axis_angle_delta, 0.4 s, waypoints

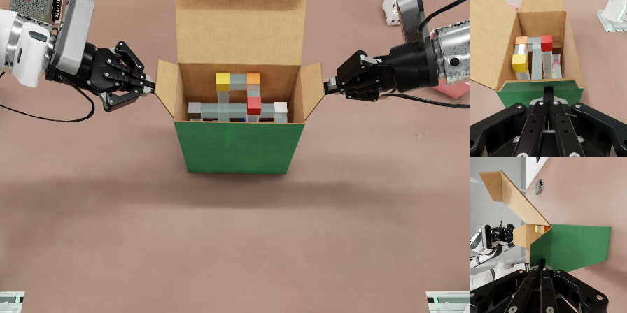R 383 -165 281, 2 88 -48, 2 -48 -88, 0. L 388 122 271, -2 -85 -52, -100 4 -2, 0. Camera 20 -6 834, 40 -1 -92, -1 -100 1

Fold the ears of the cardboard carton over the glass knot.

right position: 1.2 6.2 -1.9; rotation: -0.96 0.21 -0.18 6.1
left position: 0.8 -5.7 -1.0; rotation: 0.98 0.12 0.16 4.2; gripper: 0.0
